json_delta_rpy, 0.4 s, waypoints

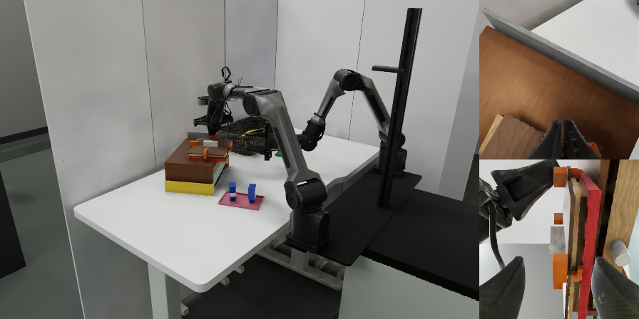R 393 49 145, 78 62 0, 0 0 -100, 45. L 534 94 156, 46 -29 -84, -53 -85 0, 0. Camera -441 1112 636, 59 -71 -38, -77 -64 1

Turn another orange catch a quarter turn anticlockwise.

{"right": {"position": {"x": 0.0, "y": 0.0, "z": 0.1}, "rotation": {"roll": 0.1, "pitch": 0.0, "yaw": 0.0}, "grip": 0.46}, "left": {"position": {"x": -12.7, "y": 2.8, "z": -1.5}, "rotation": {"roll": 0.0, "pitch": 0.4, "yaw": -0.4}}}
